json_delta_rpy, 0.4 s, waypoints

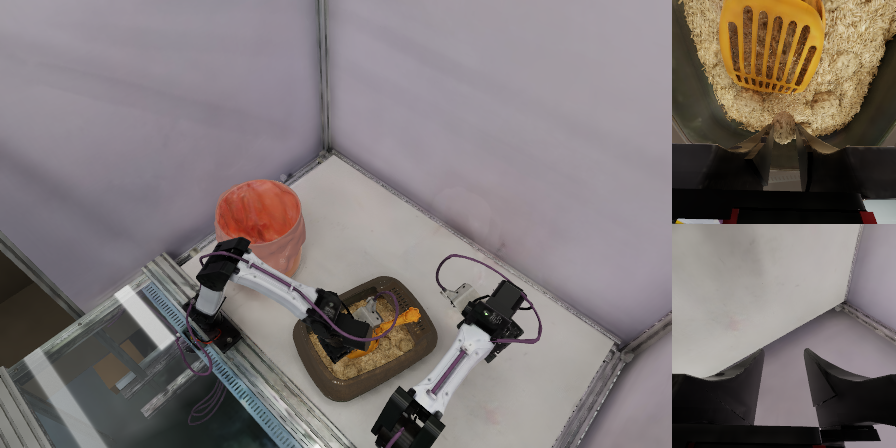R 407 -336 215, 47 -2 -88, 87 -19 46, 51. L 170 -32 73, 31 -4 -95, -24 -97 -4, 29. Camera -155 -346 1200, 44 42 -79, 69 -72 0

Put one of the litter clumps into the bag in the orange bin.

{"right": {"position": {"x": 0.3, "y": 0.0, "z": 0.1}, "rotation": {"roll": 0.0, "pitch": -0.1, "yaw": 0.0}}, "left": {"position": {"x": 0.7, "y": -1.9, "z": 21.5}, "rotation": {"roll": -2.2, "pitch": -0.7, "yaw": 0.1}, "grip": 0.26}}
